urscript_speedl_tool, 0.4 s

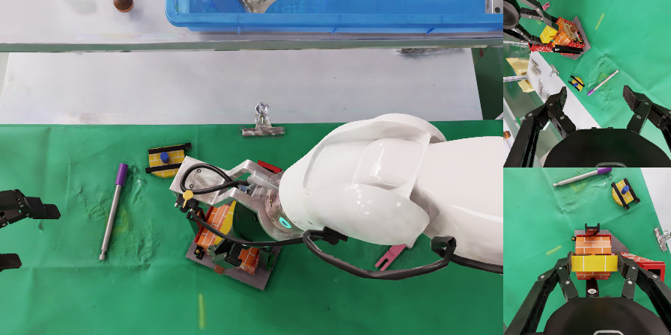R -36 755 178, -32 94 13, 39 0 92, 71. L -272 682 146, 55 81 18, -64 55 -53, 92. Camera 891, 0 94 33, 100 0 0

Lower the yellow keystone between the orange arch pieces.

speedl(in_tool([-0.004, 0.000, 0.009, -0.01, -0.04, -0.01]), a=5) # right
rq_move(104) # right
speedl(in_tool([0.000, 0.000, 0.000, 0.00, 0.00, 0.00]), a=5) # left
rq_move(14) # left
